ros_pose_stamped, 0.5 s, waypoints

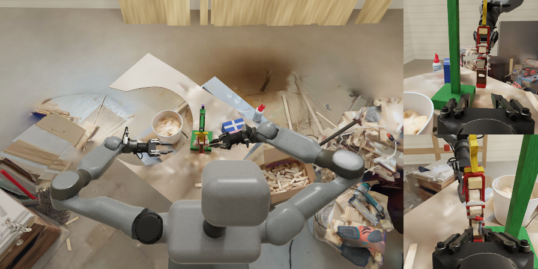R 439 -4 142, 3 84 -53, 100 -4 0, 17. L 432 203 118, 10 -97 -24, -99 -10 0, 40. Camera -119 35 1295, 47 0 -88, 0 -100 -1
right_pose: {position: {x: 0.4392, y: -0.0038, z: 0.1415}, orientation: {x: -0.630, y: -0.609, z: -0.349, w: 0.333}}
right_gripper: {position: 0.0168}
left_pose: {position: {x: 0.4324, y: 0.2031, z: 0.1179}, orientation: {x: 0.584, y: -0.528, z: 0.457, w: 0.413}}
left_gripper: {position: 0.0402}

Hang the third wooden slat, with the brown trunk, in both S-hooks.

right_pose: {position: {x: 0.4358, y: -0.0050, z: 0.1390}, orientation: {x: -0.630, y: -0.607, z: -0.347, w: 0.336}}
right_gripper: {position: 0.0000}
left_pose: {position: {x: 0.4324, y: 0.2030, z: 0.1179}, orientation: {x: 0.584, y: -0.528, z: 0.457, w: 0.413}}
left_gripper: {position: 0.0411}
